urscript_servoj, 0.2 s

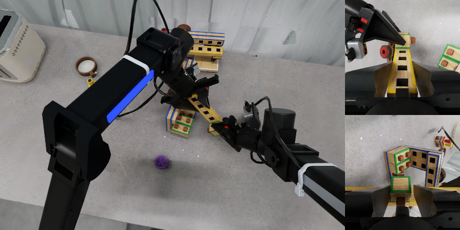R joints 6 96 40 3 -37 41, 346 -117 137, 41 65 -64, 22 61 76, 37. L joints -27 137 126 -71 39 -30, 389 -65 191, -23 -61 -76, -10 79 -61, 31. Camera 134 1 757, 37 3 -93, 8 -100 0
servoj([0.0973, 1.6744, 0.7016, 0.0529, -0.6396, 0.7151]) # right
rq_move(154) # right
servoj([-0.4667, 2.3889, 2.1963, -1.2369, 0.6829, -0.5149]) # left
rq_move(169) # left

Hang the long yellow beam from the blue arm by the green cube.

servoj([0.0931, 1.6779, 0.7054, 0.0490, -0.6351, 0.7222]) # right
rq_move(255) # right
servoj([-0.4667, 2.3862, 2.1935, -1.2356, 0.6832, -0.5139]) # left
rq_move(255) # left
